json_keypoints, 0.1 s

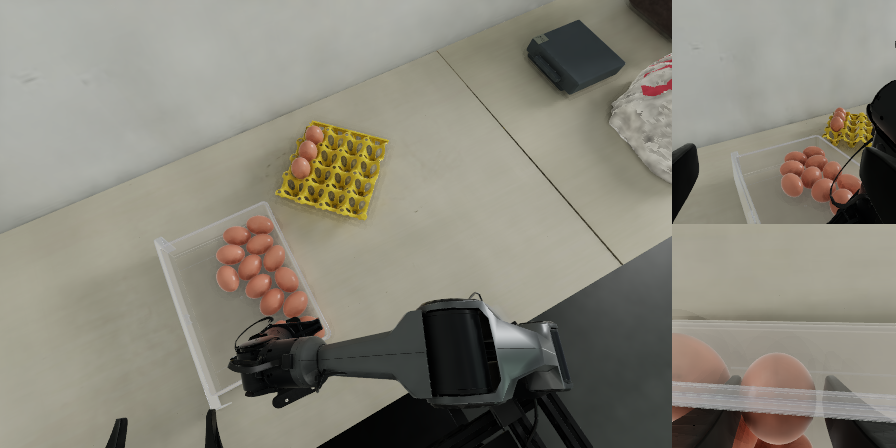R 231 53 30, 25 -9 -96, 7 99 -8, 48. L 167 205 247, 92 -39 -1, -39 -91 -11, 99. Camera 117 -13 755, 35 -17 -92, -46 -89 -1
{"right": {"points": [200.8, 64.0, 146.1, 228.0, 19.1, 32.9, 233.1, 87.1, 27.8]}, "left": {"points": [56.1, 251.7, 248.8, 143.6, 150.7, 240.2, 189.7, 259.3, 253.8]}}

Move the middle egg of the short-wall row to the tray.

{"right": {"points": [201.0, 64.0, 146.1, 228.4, 20.0, 32.9, 233.3, 85.9, 27.9]}, "left": {"points": [56.1, 251.7, 248.9, 143.6, 150.7, 240.5, 189.7, 259.4, 254.0]}}
